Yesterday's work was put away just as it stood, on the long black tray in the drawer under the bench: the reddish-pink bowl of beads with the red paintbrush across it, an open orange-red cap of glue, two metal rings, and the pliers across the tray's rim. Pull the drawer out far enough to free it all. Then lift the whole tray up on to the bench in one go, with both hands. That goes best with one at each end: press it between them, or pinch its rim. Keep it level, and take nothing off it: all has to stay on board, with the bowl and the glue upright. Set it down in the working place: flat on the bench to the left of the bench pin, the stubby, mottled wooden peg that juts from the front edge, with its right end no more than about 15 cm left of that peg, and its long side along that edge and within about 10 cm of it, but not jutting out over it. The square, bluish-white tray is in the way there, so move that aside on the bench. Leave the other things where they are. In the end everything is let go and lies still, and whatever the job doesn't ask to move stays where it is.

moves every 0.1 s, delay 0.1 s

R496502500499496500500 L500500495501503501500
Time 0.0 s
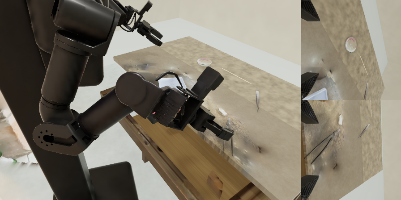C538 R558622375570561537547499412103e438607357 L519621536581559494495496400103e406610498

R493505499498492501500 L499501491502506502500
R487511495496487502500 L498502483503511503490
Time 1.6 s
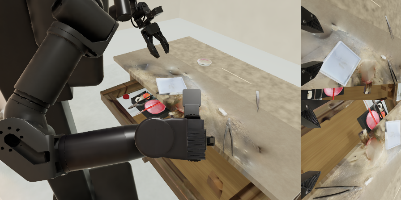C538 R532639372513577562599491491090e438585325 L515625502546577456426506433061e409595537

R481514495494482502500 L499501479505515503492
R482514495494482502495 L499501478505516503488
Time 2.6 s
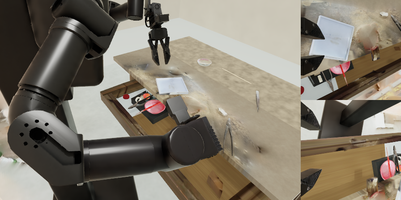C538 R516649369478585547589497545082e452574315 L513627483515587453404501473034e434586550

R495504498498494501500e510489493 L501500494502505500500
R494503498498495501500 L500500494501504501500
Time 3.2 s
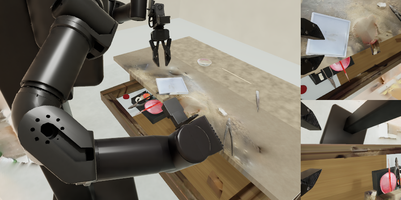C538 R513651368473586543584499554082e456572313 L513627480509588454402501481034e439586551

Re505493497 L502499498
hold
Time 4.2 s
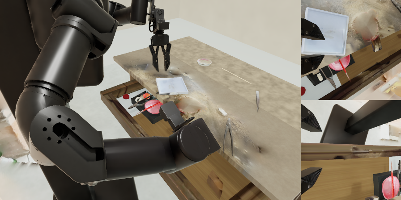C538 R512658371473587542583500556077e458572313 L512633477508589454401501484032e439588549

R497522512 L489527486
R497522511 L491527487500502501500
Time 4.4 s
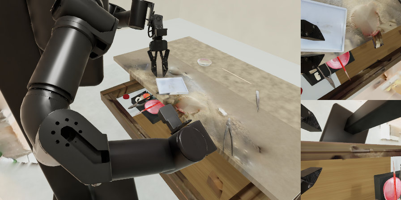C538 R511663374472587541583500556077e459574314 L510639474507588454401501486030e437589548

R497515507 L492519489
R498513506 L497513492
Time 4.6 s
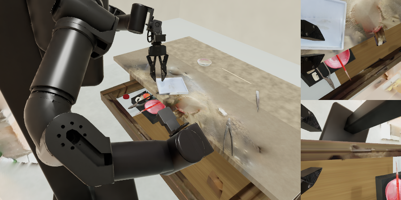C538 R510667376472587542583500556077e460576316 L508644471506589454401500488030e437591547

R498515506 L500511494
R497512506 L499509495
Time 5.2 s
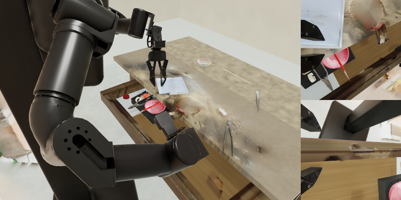C538 R508673378472587542583500556071e460580318 L508649469506589454401500488020e437593545

R501500500500500500466 L500500499500500500480
R501500500500500500484
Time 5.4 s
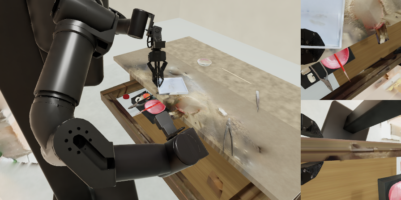C538 R509673378472587542583500556048e460580318 L508649469506589454401500488005e437593544

R500501500500500500489
R500500500500500500489
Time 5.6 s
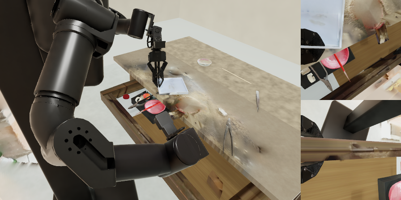C538 R509673378472586542583500556048e460580318 L508649469506589454401500488005e437593544

R500500500500500500489
L499498500
R501500500 L499495500
L500493500
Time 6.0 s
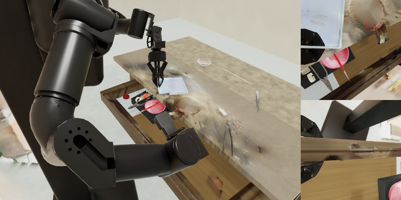C538 R509673378472586542583500556048e460580318 L508648468505589454401500488005e437593544

R500500500 L501493501
L501493501
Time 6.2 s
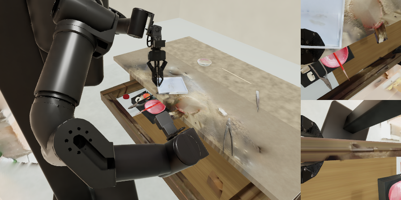C538 R509673378472586542583500556048e460580318 L507647468505588454401499488005e437593545

L502493501
L503493501
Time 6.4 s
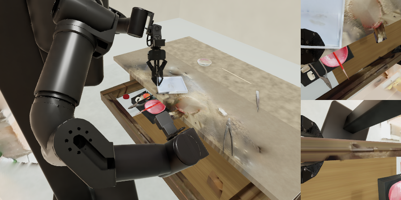C538 R509673378472586542583500556048e460580318 L507646468505589454401499488005e437593545

L502494501
L502496501
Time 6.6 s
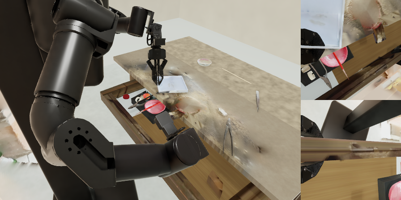C538 R509673378472586542583500556048e460580318 L507645468505589454401499488005e438593545

R500501500 L502498501
R500501500 L502498501
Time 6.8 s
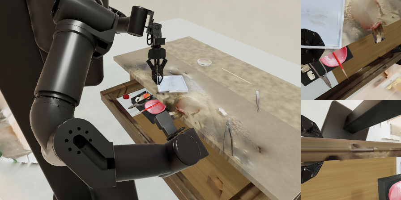C538 R509673378472586542583500556048e460580318 L508645468505589454401500488005e438593545

R500500500 L502499501
R500500500 L501499501
R500500499
R500500500
R498500498 L498500506500499499496
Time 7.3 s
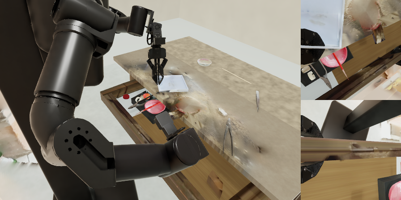C538 R509673378472586542583500556048e460580318 L508645468506589454401500488005e437592545

R497500497 L495500512500497499496
R492500494 L489501523500494501496
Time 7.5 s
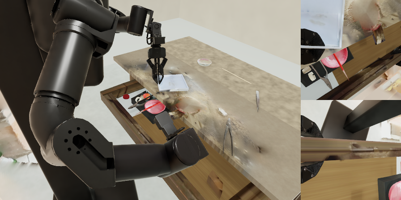C538 R509673378472586542583500555048e459580318 L508644470507588454401501487005e436592546

R489500492 L484501530500491501496
R490500493 L488502523500494501496
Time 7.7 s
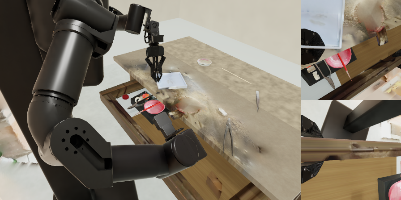C538 R507673378473586542583499555048e459579317 L506644475510588454402501482005e431590548

R490500493 L485503522500494501496
R488500492 L485502528500492501496
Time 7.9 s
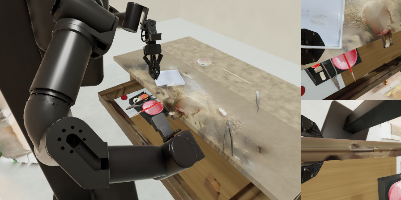C538 R505673376473586542583499555048e457578317 L504644480512588454403501476005e424586550

R486500490 L481503536500491501496
R490500493 L486504522500494501496
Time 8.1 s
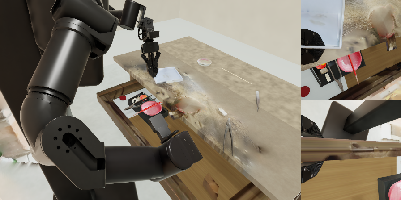C538 R503673375473586542583499555048e456577316 L501643487516588455404502471005e418583551

R490500493 L484505522501494502496
R489500492 L484502526500492501496
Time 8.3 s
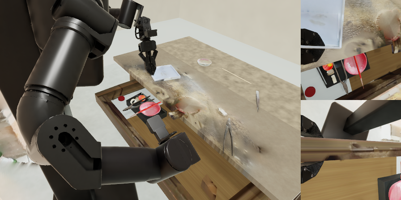C538 R502673374473586542583499555048e455576316 L499644490516588456405501468005e413581552

R486500490 L482502535500490501496
R490500493 L484504521500494502496
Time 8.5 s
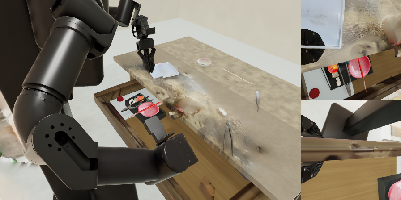C538 R500673373473586542583499555048e454575315 L498643496520588457407502462005e407578551

R490500493 L484505521500494503496
R488500492 L484503527499492501496
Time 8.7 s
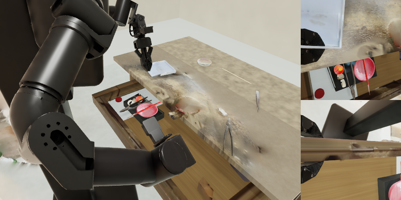C538 R499673372473586542583499555048e452574315 L495644500520588458409501459005e401576550

R486500490 L482503534500490501496
R490500493 L485505521500493502496
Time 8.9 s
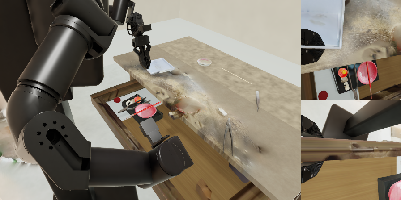C538 R496673370473586542583499555048e451573314 L492644508524588459412502453005e395575546

R490500493 L489506517500495502496
R489500492 L490505518499495501496
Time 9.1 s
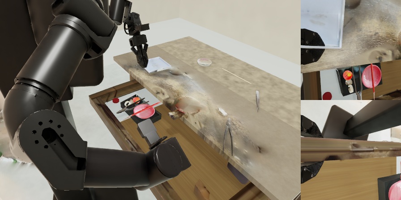C538 R495673369473586542583499555048e450572314 L490644510524588460413501450005e392575544

R489500492 L490505521500495500496
R491500493 L490505517500496501496
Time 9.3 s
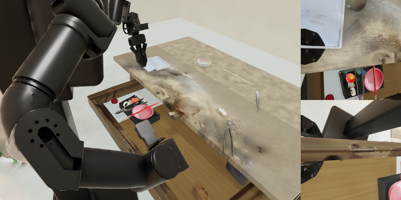C538 R493673368473586542583499555048e448571314 L488645515526588461415501447005e388574542

R494500495 L493504509499497501496
R494500495 L495504507
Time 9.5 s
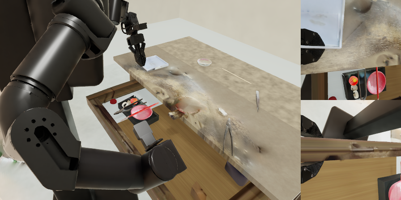C538 R492673367473586542583499555048e448571314 L487646516526588461416501446005e387574541

R493500495 L496505507
R493500495 L495505508500498501496
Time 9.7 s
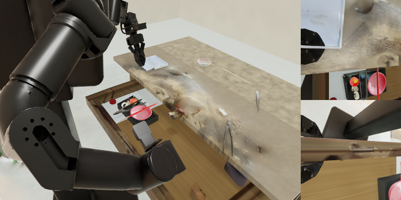C538 R492673367473586542583499555048e447571314 L486646518526588461416501446005e386574540

R493500495 L496504507
R494500495 L496504506
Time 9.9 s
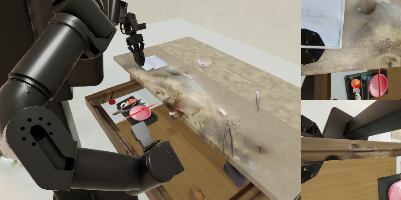C538 R491673366473586542583499555048e446570314 L486647519526588461417501445005e385574540

R495500496 L497503505
R495500496 L497504504
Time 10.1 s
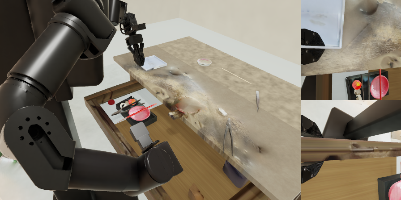C538 R490673366473586542583499555048e446570314 L485647520526588461417501445005e385574539

R494500496 L498504504
R494500496 L497504504
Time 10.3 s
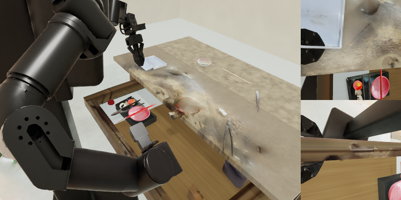C538 R489673366473586542583499555048e445570314 L485648521526588461417500445005e385574539

R496500497 L498503503
R497500498 L499502502
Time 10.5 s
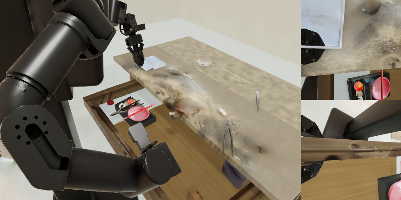C538 R489673365473586542583499555048e445570314 L485648521526588461417500445005e385574539

R498500498 L499501501
R498500498 L499501501
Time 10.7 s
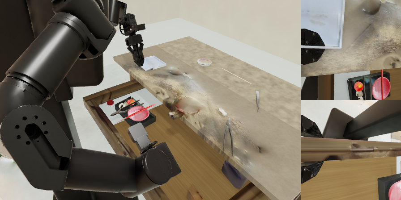C538 R489673365473586542583499555048e445569314 L485648521526588461417500445005e384574539

R497500498 L499501501
R497500498 L499501501
R498500498 L499501501
R498500498
R498500498
R498500498
R498500498
R498500498
R498500498
R498500498500499501525 L500501500500500500522
R498500498500499501525 L500501500500500500522
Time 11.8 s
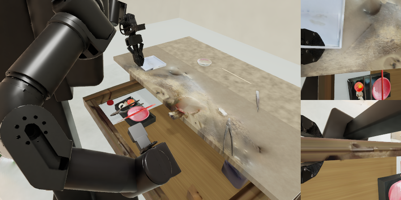C538 R489674365473586542583499555049e445569314 L485649522526588461417500444006e384574539

R499500499499500500521 L500500499500500500519
R501499501500500500509 L500499499500500499508
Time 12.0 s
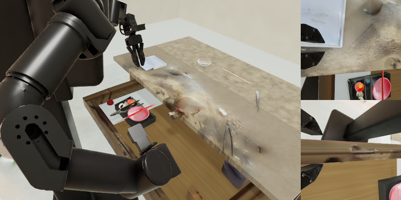C538 R488674364472587541583500556067e445569314 L484649522526588461417500444021e384574539

hold
hold
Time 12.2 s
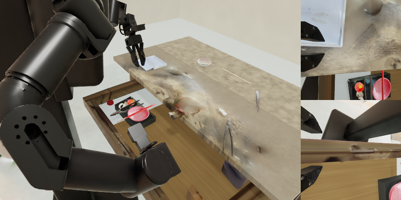C538 R488674364472586542583500556072e445569314 L484649522527588461417500444026e384574539

hold
hold
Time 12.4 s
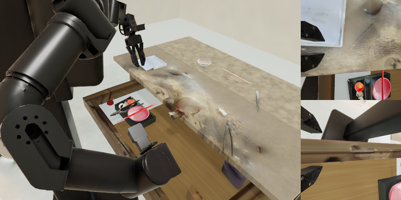C538 R488674364472586542583500556072e445569314 L484649522527588461417500444026e384574538

R501493499 L501496500
R501487499 L501491500
R503477500 L496488493499499500500
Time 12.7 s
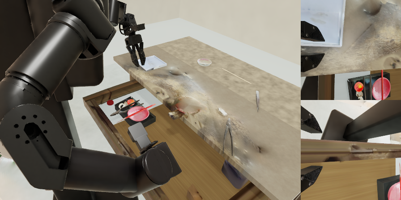C538 R488671364472586542583500556072e444568313 L484647522527588461417501444026e384573538

R503469501 L492487486499498499500
R505474513500499499488 L486493476498496498511
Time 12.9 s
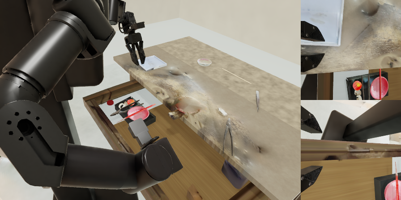C538 R489667365471586542583500556072e444567313 L484645520527588461417501443026e382573537

R505483524500498499488 L481499471497495498511
R504489524500498500490 L482503475496496499508
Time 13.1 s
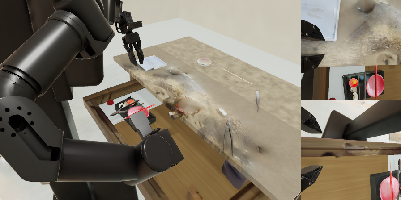C538 R490662367472587541582500557067e443565313 L481644515530587461419502441031e378573533

R505494527500498500480 L483504475496497499511
R506497533501498500483 L483504473497497499509
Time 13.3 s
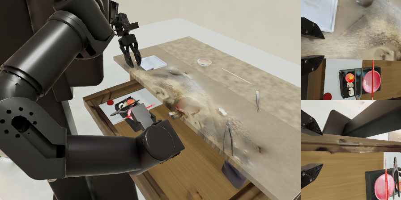C538 R491660374471587540582501557058e444567313 L478645510533586460421502439038e373571527

R506497538501497500487 L480505469496496499507
R505498524500498499495 L487503480497497499500
